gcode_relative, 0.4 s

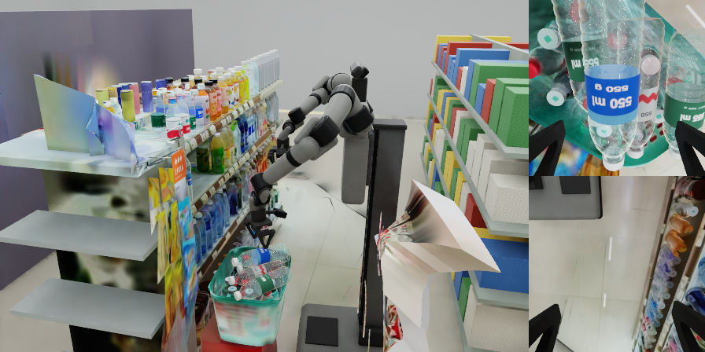R 294 -179 82, -3 1 -100, 100 0 -3, 89. L 327 330 -39, -6 -3 -100, -57 82 1, 89. Camera 97 1851 779, 13 -93 -34, -99 -14 0

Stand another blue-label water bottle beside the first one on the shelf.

T1 G91 G1 X0.0 Y0.0 Z0.0 A0.0 B0.0 C0.0 S89.1
T2 G91 G1 X-3.5 Y0.4 Z-38.7 A0.0 B0.0 C0.0 S89.9
